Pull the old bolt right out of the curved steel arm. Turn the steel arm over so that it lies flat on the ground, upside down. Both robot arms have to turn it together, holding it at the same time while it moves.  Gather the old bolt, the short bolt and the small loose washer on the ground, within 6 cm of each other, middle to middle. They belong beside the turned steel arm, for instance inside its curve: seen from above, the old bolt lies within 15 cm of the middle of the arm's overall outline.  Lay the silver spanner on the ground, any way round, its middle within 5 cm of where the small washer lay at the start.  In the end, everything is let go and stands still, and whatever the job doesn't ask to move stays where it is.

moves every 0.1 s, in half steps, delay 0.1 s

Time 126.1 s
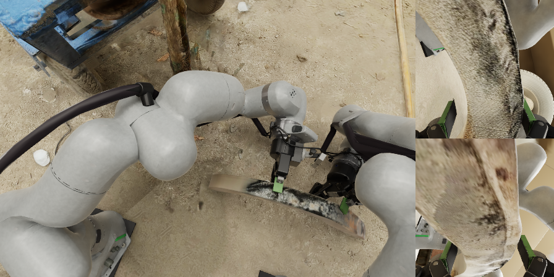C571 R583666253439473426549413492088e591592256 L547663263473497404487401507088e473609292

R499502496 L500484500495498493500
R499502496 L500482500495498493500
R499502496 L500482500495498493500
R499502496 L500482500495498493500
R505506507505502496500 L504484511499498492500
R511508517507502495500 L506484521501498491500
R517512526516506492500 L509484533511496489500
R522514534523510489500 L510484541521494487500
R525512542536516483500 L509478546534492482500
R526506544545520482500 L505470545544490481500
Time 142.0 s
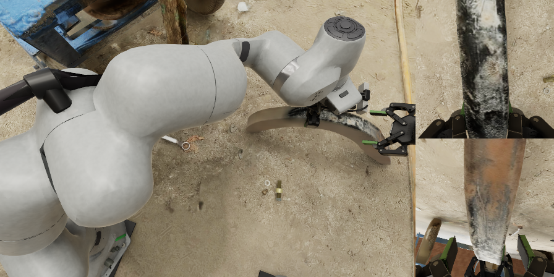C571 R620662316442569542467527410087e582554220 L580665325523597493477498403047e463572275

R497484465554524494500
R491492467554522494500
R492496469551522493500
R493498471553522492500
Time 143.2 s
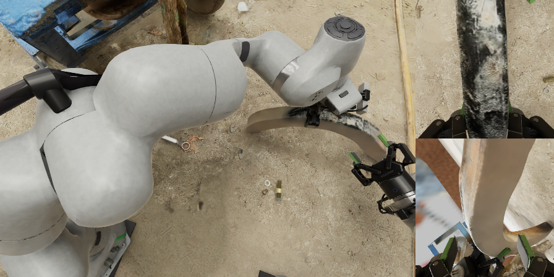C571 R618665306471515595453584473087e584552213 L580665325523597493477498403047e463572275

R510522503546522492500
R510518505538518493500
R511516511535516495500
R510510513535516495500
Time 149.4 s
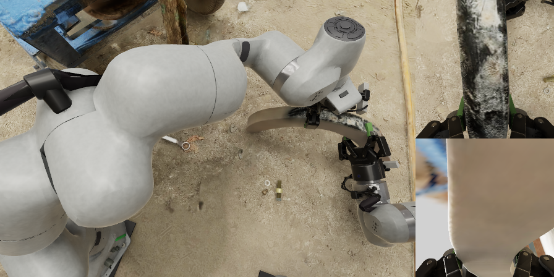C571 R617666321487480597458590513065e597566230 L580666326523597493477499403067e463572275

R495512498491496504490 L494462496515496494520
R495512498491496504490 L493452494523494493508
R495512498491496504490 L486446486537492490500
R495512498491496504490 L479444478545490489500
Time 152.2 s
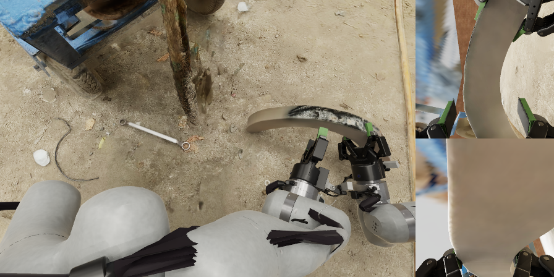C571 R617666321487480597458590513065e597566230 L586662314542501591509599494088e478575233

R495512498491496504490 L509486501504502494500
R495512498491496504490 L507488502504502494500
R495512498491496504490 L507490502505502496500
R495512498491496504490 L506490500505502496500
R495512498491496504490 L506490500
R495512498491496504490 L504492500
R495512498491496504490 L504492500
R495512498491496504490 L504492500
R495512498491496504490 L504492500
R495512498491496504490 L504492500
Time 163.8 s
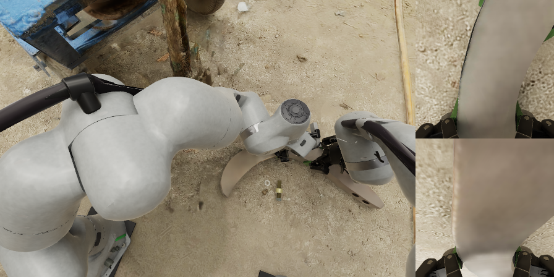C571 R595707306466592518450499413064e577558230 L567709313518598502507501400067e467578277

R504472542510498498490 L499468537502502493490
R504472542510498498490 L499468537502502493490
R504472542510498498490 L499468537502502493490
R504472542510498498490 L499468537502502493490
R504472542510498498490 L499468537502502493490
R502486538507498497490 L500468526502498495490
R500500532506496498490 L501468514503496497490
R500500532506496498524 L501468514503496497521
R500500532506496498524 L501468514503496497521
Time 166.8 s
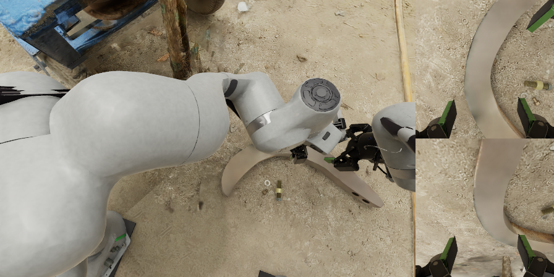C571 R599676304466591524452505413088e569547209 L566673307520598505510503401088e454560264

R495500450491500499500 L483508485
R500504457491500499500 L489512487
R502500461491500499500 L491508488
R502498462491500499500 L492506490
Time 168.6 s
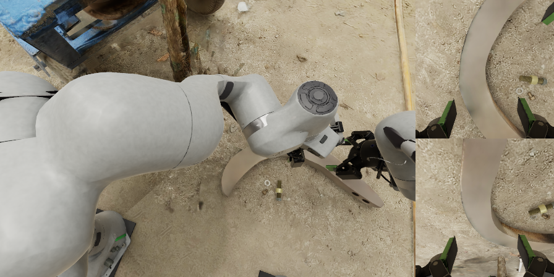C571 R599676298467592520451502413088e568546205 L564674305519598504510502401088e453559263

R500496494
R499496496
R499498498
hold
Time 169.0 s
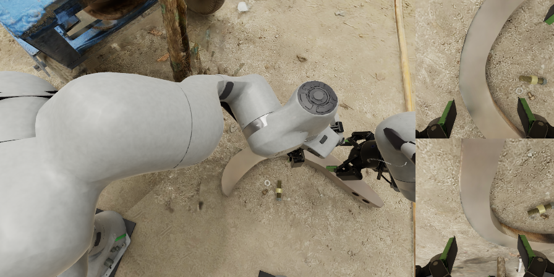C571 R598676297467592520451502413088e567546204 L564674304519598504510502401087e453559263

hold
hold
hold
hold
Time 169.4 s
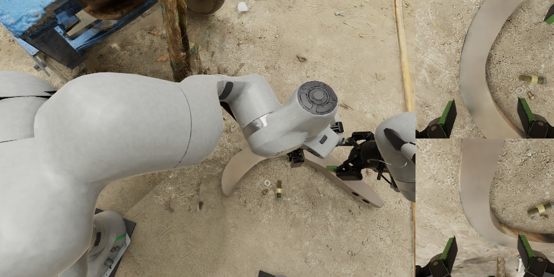C571 R598676297467592520451502413088e567546204 L564674304519598504509502400087e453559263

hold
hold
hold
hold
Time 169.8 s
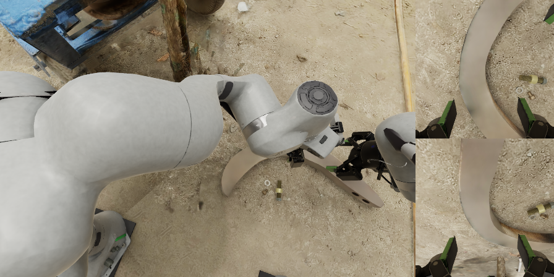C571 R598676297467592520451502413088e567546204 L564674304519598504509502400087e453559263

hold
hold
hold
hold
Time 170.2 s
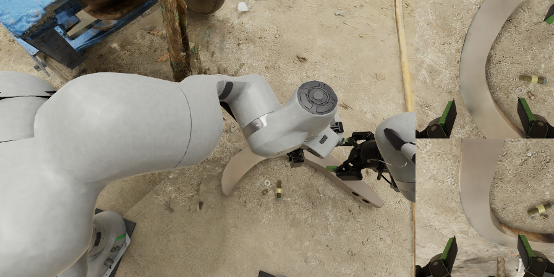C571 R598676297467592520451502413088e567546204 L564674304519598504509502400088e453559263

done
